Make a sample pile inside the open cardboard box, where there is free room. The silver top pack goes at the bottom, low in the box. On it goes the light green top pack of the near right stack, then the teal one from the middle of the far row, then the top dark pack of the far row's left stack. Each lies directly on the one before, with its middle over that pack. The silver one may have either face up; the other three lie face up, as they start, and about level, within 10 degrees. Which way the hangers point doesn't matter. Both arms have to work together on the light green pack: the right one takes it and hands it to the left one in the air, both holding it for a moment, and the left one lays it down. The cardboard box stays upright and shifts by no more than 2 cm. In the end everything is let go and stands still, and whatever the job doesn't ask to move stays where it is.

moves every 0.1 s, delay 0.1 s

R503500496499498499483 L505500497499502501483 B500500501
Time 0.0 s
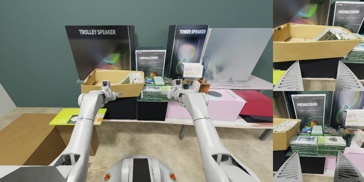C530 R560610441508544589600492495119e556590283 L453611440503544590600495499119e440590283 E500530

R506501492497495498483 L510500494499504502483
R515503482494489494492 L522500487497510504491
R523503474492484492500 L531502480496514505500
R533504465489480489500 L540502473494518507500
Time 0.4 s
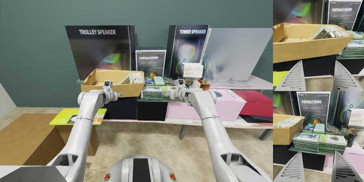C530 R564611435497550587598486511100e569589283 L463611436513547587599499486100e436588283 E500530

R539505459487477486500 L547503468493522509500
R544503458487475485500 L548501467494523510500
R547501459487475485500 L546500468494523510500
R548500460487476485500 L547499469493523509500
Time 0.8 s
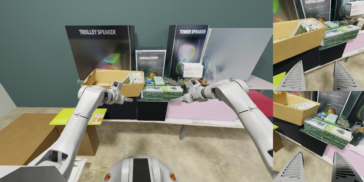C530 R576616415478568570584477549100e599580282 L486613422534558574588507454100e427582288 E500530

R547498461488476485500 L545497470494522510500
R547496462488475486500 L546496471495522510500
R546495463488475486500 L547496471494523509500
R547492465489476486500 L546496473494523509500
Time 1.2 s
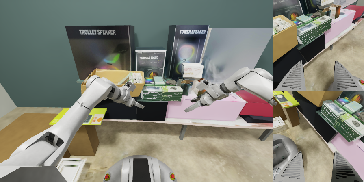C530 R592619395471585545555477580100e618562283 L509615407548570553567511426100e422570300 E500530

R543491466490475487500e521452510 L545495474495522509500
R540492467490475488500e523440509 L548493475495522509500
R545483470491476488500e520429511 L550492475495523509500
R542478476493478489500e513432512 L552490475495523508500
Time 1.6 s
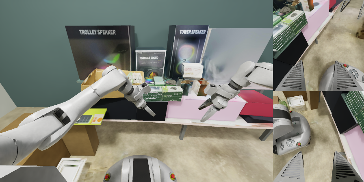C530 R604624379474594521525486596100e624546286 L530617393551581529537509408100e428553314 E500530

R541477476493478489500e508433513 L553489475495523508500
R536476481495482491500e505443510 L552490475495523507500
R531475488497486493500e503453508 L551490477496522507500
R522475498500491496500e502466505 L543492480497518506500
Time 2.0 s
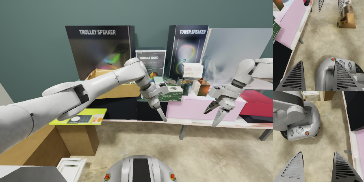C530 R614624369480598506505495600100e626533289 L550618381547588505506502400100e445536324 E500530

R510476510503496498500e501478503 L537492484498514504500e549463504
R500486510503499500500 L524494490498509503500e535471500
R497494506 L515492498500506502500
R498498502 L508496498500503501500
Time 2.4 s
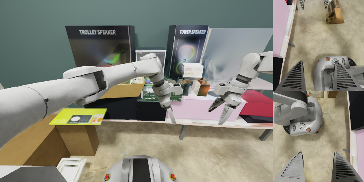C530 R617618371482598508502493600100e626526290 L560616375543590496492499400100e459526325 E500530

R498499501 L503499499
R498499501
R498499501
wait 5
B505500500
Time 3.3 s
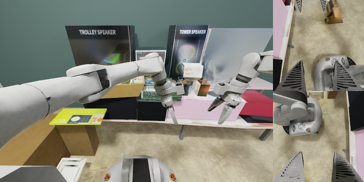C530 R616618371481598508502492600100e626526291 L561616375542590495490499400100e462524326 E500530

B510501500
B515502500
B519502500
B521503500
B521503500
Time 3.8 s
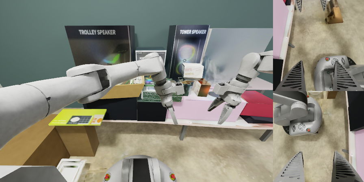C530 R616618372481598508502492600100e626526291 L561616376542590495490499400100e462524326 E500530

B521504500
B521504500
B521504500
B521504500
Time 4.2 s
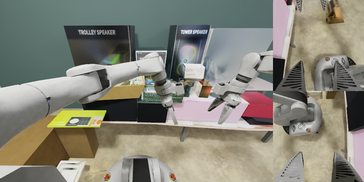C530 R613615371481598508502492600100e624523290 L558613374542590495491499400100e459521324 E500530

B522504499
B522504499
B522504500
B522504500
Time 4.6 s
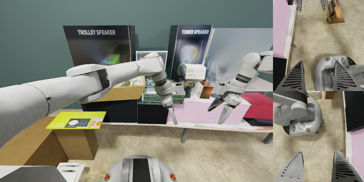C530 R616621373481598508503492600100e625529292 L561619377542590495490499401100e461527328 E500530

B521505500
B521505500
B521505499
B521504499
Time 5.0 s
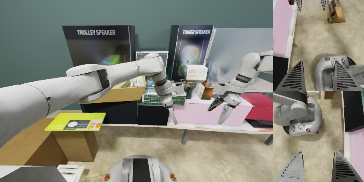C531 R617616372481598508502492600100e627524291 L562614376542590495490499400100e463522326 E500530

B522504500
B522504499
B522504499
B522504499
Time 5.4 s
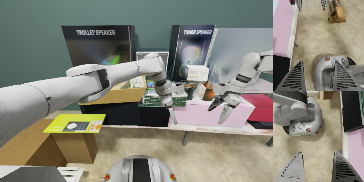C530 R615621374481598508503492600100e624529293 L560619378542590495489499401100e460527329 E500530

B521504499
B521504500
B521504499
B521504499
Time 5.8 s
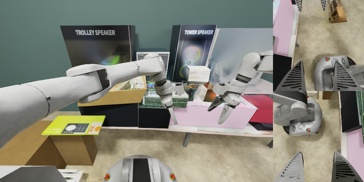C530 R614620368481598508504492600100e622528287 L559618373542590494489499401100e459526325 E500530

B522504499
B522504499
B522504499
B521505499
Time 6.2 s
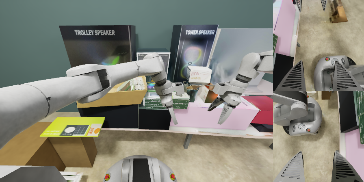C530 R616619374481598508503492600100e626528292 L561617377542590495490499401100e461525328 E500530

B521505499
B521505499
B521504499
B522504500
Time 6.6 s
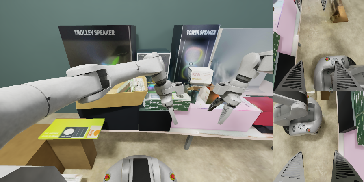C530 R613618373481598508503492600100e622526292 L557616377542590495490499401100e458524328 E500530

B522504499
B522504499
B522504499
B521504499
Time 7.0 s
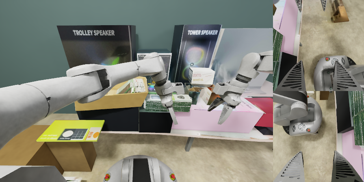C530 R616621373481598508503492600100e626529292 L561619377542590495490499401100e461527327 E500530

B521504499
B521504499
B521504500
B521504499
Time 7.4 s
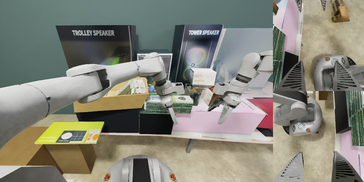C530 R615619372481598508503492600100e625527291 L560617376542590495489499401100e461525327 E500530

B522504499
B522504499
B522504499
B522505499
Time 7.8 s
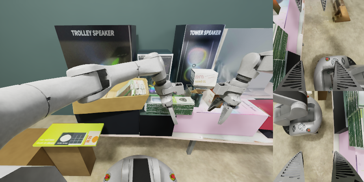C530 R615619373481598508503492600100e624527292 L560617377542590495490499401100e460525328 E500530

B521505499
B521505499
B521504499
B521504500
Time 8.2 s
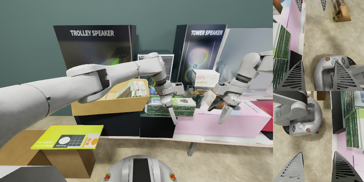C530 R616622372481598508503492600100e625530291 L561620376542590495490499401100e461528327 E500530

B522504500
B522504499
B522504499
B522504499
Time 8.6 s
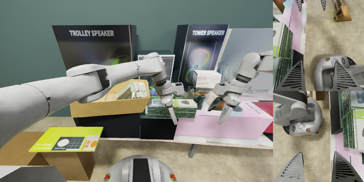C529 R615618375481598508504492600100e624526294 L560616379542590494489499401100e460524331 E500530

B521504499
B521504499
B521504499
B521504499
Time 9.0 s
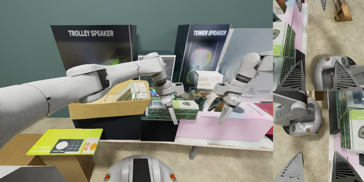C530 R617620373481598508503492600100e626528291 L562618377542590495490499401100e462526328 E500530

B521504499
B522505499
B522505499
B522505499
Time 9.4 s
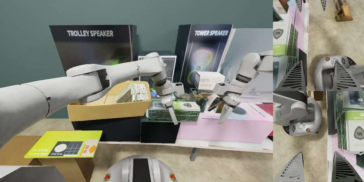C530 R612620370481598508503492600100e621528289 L557617374542590495490499401100e457526325 E500530

B522504499
B521504500
B521504500
B521504499
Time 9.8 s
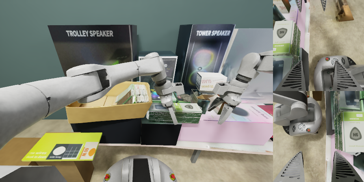C530 R617619372481598508503492600100e626527291 L562617377542590495489499401100e462525328 E500530

B521504499
B521504499
B522504499
B522504499
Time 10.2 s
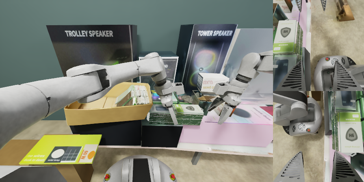C530 R616618375481598508502492600100e626526294 L561615379542590495490499400100e461524329 E500530

B522504499
B522504499
B521504499
B521505499
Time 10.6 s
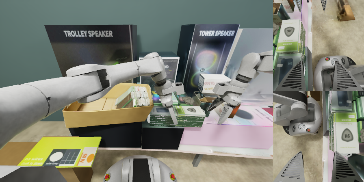C530 R616620373481598508503492600100e625528292 L561618377542590495490499401100e461526328 E500530

B521505499
B521505500
B522504499
B522504499
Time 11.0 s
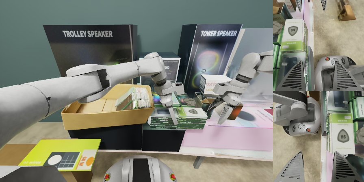C530 R616622373481598508503492600100e625530292 L561619377542590495490499401100e461528328 E500530

B522504499
B522504499
B521504499
B521504499
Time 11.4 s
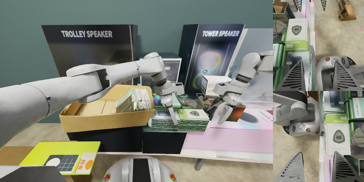C530 R615619372481598508504492600100e623528291 L560617377542590494489499401100e459525329 E500530

B521504500
B521504500
B521504499
B522504499
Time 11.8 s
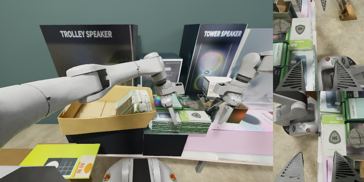C529 R618618374481598508504492600100e627527293 L563616378542590494489499401100e463525330 E500530

B522504499
B522504499
B522505499
B521505499
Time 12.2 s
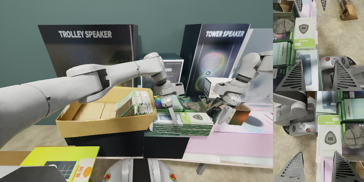C530 R615619373481598508502492600100e625527292 L560617377542590495490499401100e461525328 E500530

B521505499
B521504499
B521504499
B522504500
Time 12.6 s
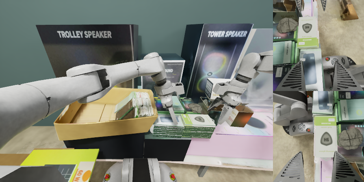C529 R616617372481598508503492600100e625525291 L561615376542590495489499401100e461523328 E500530

B522504499
B522504499
B517504500
B511503500
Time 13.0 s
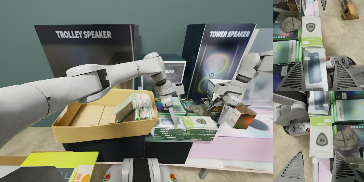C530 R612618374481598508502492600100e622526292 L557616377542590495491499400100e457524326 E500530

B507502500
hold
hold
hold
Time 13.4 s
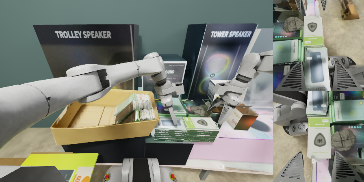C530 R616620371481598508503492600101e625528290 L561617375542591495490499401100e462526325 E500530

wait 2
R500505502 L500505502
R500510504 L500510505
R499520504 L501519504
R499527503 L501526504
R499524500 L501523501
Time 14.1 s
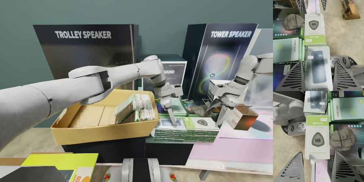C530 R616624373481598509503491600101e625529291 L561622376542590495490499400100e463527325 E500530

R499517498e498499504 L501516499e505500499
R499509498e499496502 L502508499e503496500
R499497506 L501499502
R498497504 L502498500
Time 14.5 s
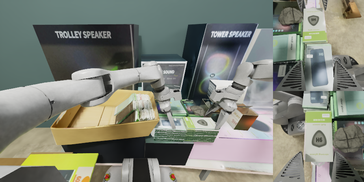C530 R617631372482598508503493600101e624530292 L561628377542591495490499400100e465528324 E500530

R499499502 L502499499
R499499501
R499499501
R498499501 L502500499
L502500499
L501500498
hold
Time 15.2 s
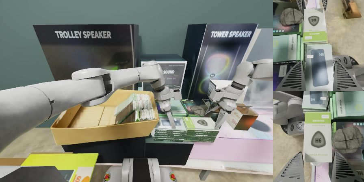C530 R616630372481598508502492600101e623530293 L561627377542591495490499401100e465528324 E500530

hold
hold
hold
R501505500 L500506499
R501510500 L501511498
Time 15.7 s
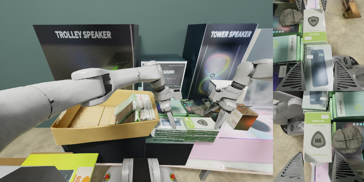C530 R616630373481598509503492600101e623530293 L561628377542591495490499401100e465529324 E500530

R500512499 L501512498
R499512498 L502510499
R499508498 L501506500
R499504498 L501502500
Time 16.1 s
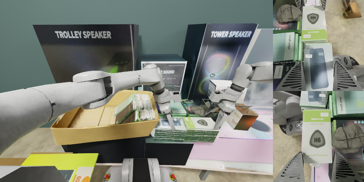C530 R616634373481598509503492600101e623531293 L561632376542590495490499400100e466530324 E500530

R499502499
R499502499
R499501499
hold
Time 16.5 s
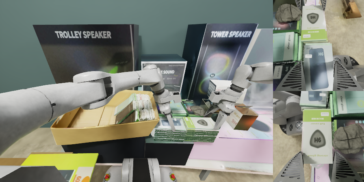C530 R616634373481598508503492600101e623532293 L561632376542590495490499400101e466530324 E500530

hold
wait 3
R499501499500500500494 L500500500500500500494
R499502498500500500494 L500500500500500500494
R501501499500500500488 L500500500500500500488
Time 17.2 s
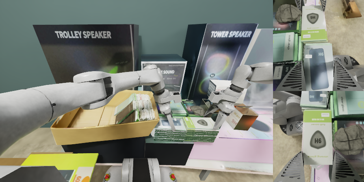C530 R615634372481598508502492600095e623532293 L561632376542590495490499401095e466530324 E500530

R503500500500500500488 L500500500500500500488
R503500500500500500488 L500500500500500500494
R501500500500500500488 L500500500500500500494
R500500500500501500494 L500497500500500500494
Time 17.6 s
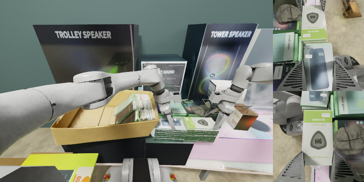C530 R616634372481598508502492600093e623532293 L561632376542591495490499401094e466530324 E500530

R500500500500501500494 L500493500500500500504
R501500500500500500494 L499491501
R501500500500500499504 L498490502
Re500492502 L504488501
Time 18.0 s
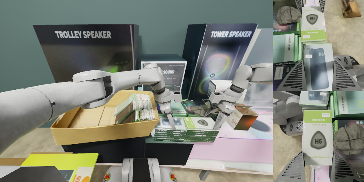C530 R616634372481598509502492600093e623531293 L561630376542591495489500401094e466529324 E500530

Re499491503 L509486501
R501498501 L519480499e520481496
L525474498e528476493
L522477501
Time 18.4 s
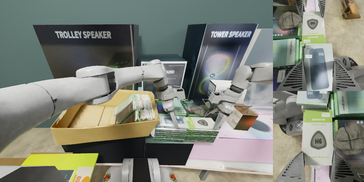C530 R616635372481598509503492600093e623530293 L567623376542591495490499401094e471525323 E500530

L516484499
L508492498
L503496499
L501498499
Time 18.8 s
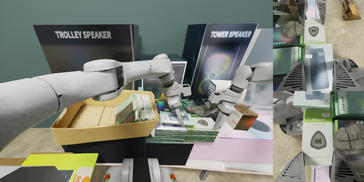C530 R616634372481598509502492600093e623529293 L571620376542591495490500401094e476521321 E500530

hold
hold
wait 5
L501493500
L502487500
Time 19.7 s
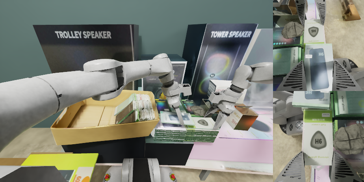C530 R616634372481598509503492600093e623529293 L571619375542591495490499401094e477519321 E500530

L505470501500498500500
L508457500
L504451502501496500500
L499452504501495500500
